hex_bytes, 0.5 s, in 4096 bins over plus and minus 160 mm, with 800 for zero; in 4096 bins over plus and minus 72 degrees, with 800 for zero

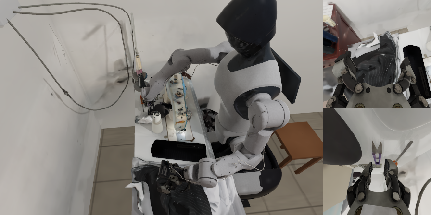R -109 1082 983, -7 92 40, -99 -2 -13, 33. L -8 883 319, -79 59 14, 18 1 98, 121. Camera 1108, -1 75 66, 100 1 0

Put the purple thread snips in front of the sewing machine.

80C7FA8347F0805807B92800800800800800800000
